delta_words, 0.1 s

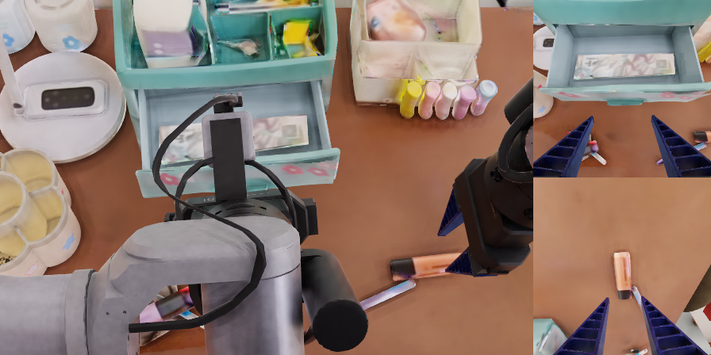R 211 794 293, -17 99 -1, 10 0 -100, 43. L -28 682 305, -7 74 67, 99 -1 11, 74. Camera 859, 0 90 44, 100 0 0

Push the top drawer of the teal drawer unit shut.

R right 1 down 2 near 1 tipaway 0 close 1 L right 0 tipaway 0 open 1
